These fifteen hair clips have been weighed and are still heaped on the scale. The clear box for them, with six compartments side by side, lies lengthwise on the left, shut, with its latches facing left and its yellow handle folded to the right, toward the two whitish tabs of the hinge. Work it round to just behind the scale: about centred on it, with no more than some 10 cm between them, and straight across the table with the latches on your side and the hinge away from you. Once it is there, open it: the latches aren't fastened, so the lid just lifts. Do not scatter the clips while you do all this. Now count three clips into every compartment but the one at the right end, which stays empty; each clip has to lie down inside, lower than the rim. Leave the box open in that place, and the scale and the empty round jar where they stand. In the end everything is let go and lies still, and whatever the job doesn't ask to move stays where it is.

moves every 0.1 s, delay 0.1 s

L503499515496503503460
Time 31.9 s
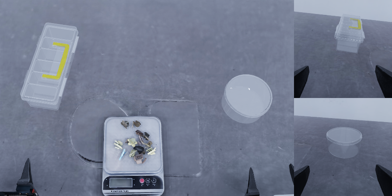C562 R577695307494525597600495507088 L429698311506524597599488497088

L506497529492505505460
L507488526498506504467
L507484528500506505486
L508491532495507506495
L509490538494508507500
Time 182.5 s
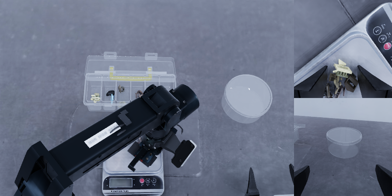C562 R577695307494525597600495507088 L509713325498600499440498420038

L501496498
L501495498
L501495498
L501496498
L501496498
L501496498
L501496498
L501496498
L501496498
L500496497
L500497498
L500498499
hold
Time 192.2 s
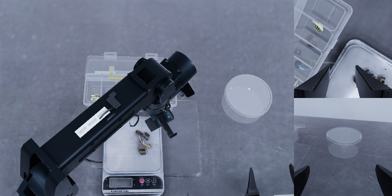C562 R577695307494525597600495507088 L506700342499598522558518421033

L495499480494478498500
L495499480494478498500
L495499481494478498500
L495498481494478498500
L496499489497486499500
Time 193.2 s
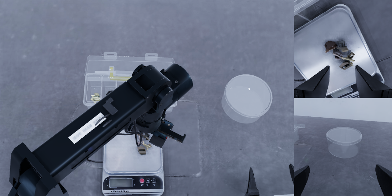C562 R577695307494525597600495507088 L504700327498600503590503457033

L497500495499493500500
L497499495499492499500
L497499495499491499500
L498498496499491500500
L499499498500493500500
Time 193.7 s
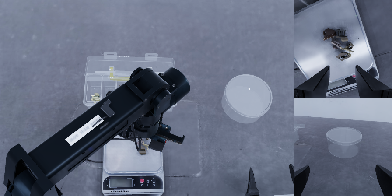C562 R577695307494525597600495507088 L503700323499600498594501467033

L499499500501496500500
L499499502
L499499503
L498499503
L498499503
L498499503
L499499503
L499499503
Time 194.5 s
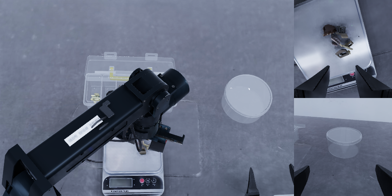C562 R577695307494525597600495507088 L503700321499600497595500470033

L499499503
L499499504
L499499503
L499499503
L499499504
L499504503502506501500
L499510502502513501500
L499515501502515500500
L500514502503513500500
L501512504503510500500
L501506504503506500500
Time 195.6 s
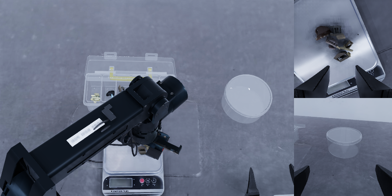C562 R577695307494525597600495507088 L502706321498600497589500455033

L499505504503502500500
L499506504
L499507504
L499507505
L499506505
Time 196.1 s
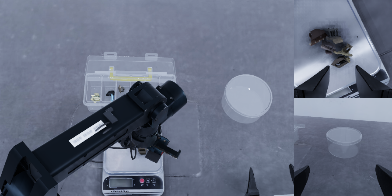C562 R577695307494525597600495507088 L503709321499600497588500452033

L499505504
L499503504
L499501504
L499500504
L498500504
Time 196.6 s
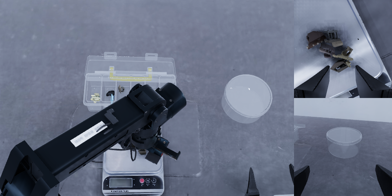C562 R577695307494525597600495507088 L503711321499600498588499452033

L498499504
L498499504
L498499504
L498499504
L498499504
L498499504
L498499504
L498499504
L499499503
L499499502
L499500502
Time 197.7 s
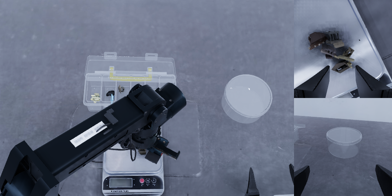C562 R577695307494525597600495507088 L502711321499600499588501452033

L499500502
L499500502
L499500502
L499499502
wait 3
L500500501500500500495
L500500501500500500495
L500500501500500500492
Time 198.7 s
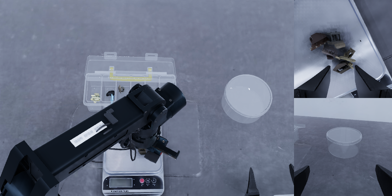C562 R577695307494525597600495507088 L502711322499600499588501452028

L500500500500500500492
L501500500500500500492
L501500500500500500492
L501500500500500500495
L500500500500500500495
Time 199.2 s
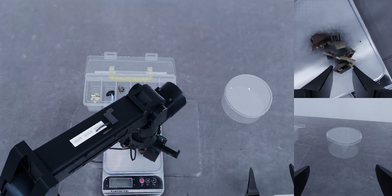C562 R577695307494525597600495507088 L502711322499600499588501452024

L500492500500500500506
L500483500
L500473499
L499467498
L498480497
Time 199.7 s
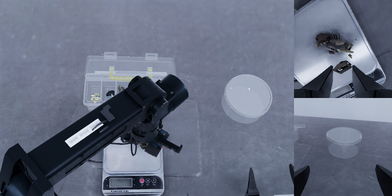C562 R577695307494525597600495507088 L504700323501600502588500452024

L497497496498500503500
L498505497498500502500
L500504498
L500503498
L500503498
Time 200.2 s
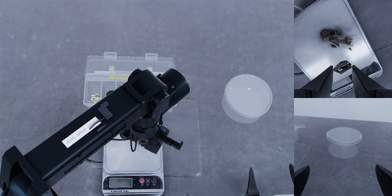C562 R577695307494525597600495507088 L503699322499600500588501452024

L500502498
hold
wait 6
L500501510502508501500
L499501520505515503500
L497502527507520504500
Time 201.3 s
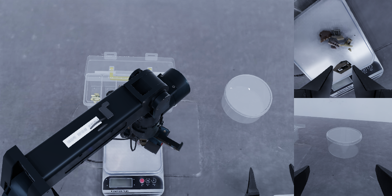C562 R577695307494525597600495507088 L503699325499600503583502445024

L495503528507521505500
L495502528507521505500
L496503527507522505500
L496503527507522504500
L497503528507522504500
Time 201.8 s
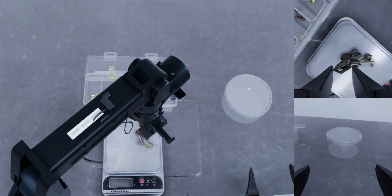C562 R577695307494525597600495507088 L501699338496599514560514421024

L498502530508521504500
L499503529508521504500
L499503528508522503500
L499503529507522503500
L499502529507522504500
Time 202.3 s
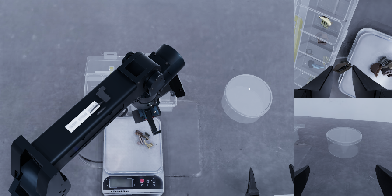C562 R577695307494525597600495507088 L500700351499596527530526408024

L499502529508521504500
L499510526506519504500
L500516525504516503500
L500523518501510503500
L501524511499505502500
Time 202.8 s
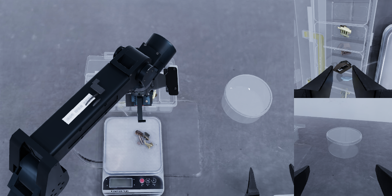C562 R577695307494525597600495507088 L500702362502594534506534406024

L502521506
L501514504
L501513504498500500500
L501513504
L500514503
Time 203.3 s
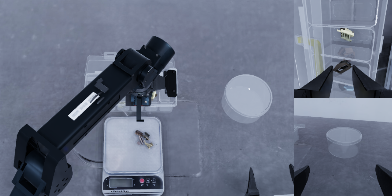C562 R577695307494525597600495507088 L500709364501594534503534406024

L500512503
L501512503
L501513502498500500500
L501512502
L501508502
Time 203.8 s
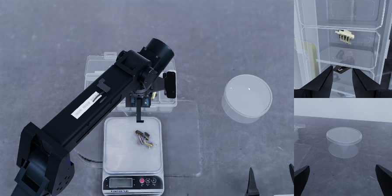C562 R577695307494525597600495507088 L500713365500595533503533405024

L501505501
L501504500
L501504500
L501504500
L501504500
L500505500
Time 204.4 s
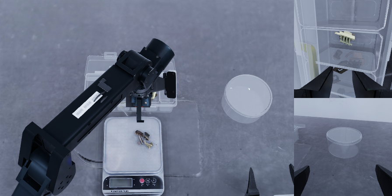C562 R577695307494525597600495507088 L500713366500595533503533405024

L500505500
L500505500
L501505500
L501505500
L501505500
L501505500
L501504500498500500514
L500503500499500500506
L499501499
L499500499
